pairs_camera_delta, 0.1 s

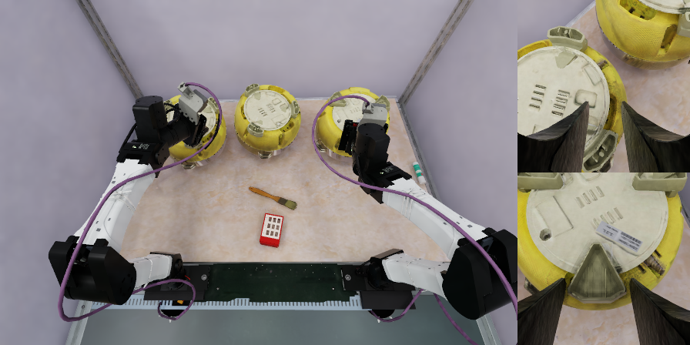R 304 -115 785, 22 -68 70, 98 14 -17, 60. L -169 -141 759, 50 -49 71, 77 63 -11, 30. Camera 852, -4 -50 -87

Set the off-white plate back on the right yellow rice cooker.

R: position x=-2 y=-4 z=+1 rotation rx=+1.2 ry=-0.5 rz=+0.3 grip=-40 | L: rotation rx=-0.1 ry=-0.1 rz=-0.1 grip=+1
